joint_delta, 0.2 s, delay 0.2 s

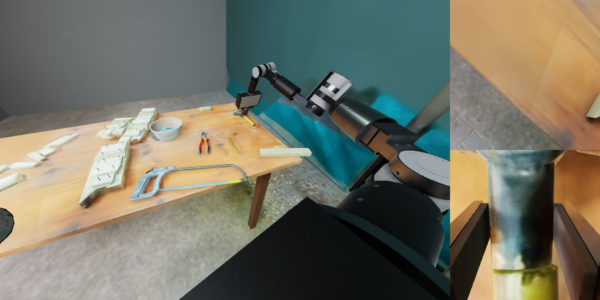R joints 0 53 26 -41 65 88 11, 819 -635 39, 34 -7 -94, -18 -98 1, 28. L joints -8 109 65 97 -122 142 12, 540 436 252, 58 1 -82, 47 -83 32, 74. Torso joints 406. Base. Head -34 38. Camera 123 -32 458, 66 -42 -62, -55 -84 0

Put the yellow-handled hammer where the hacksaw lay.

R486497499493502488505472 B500500500 E500500
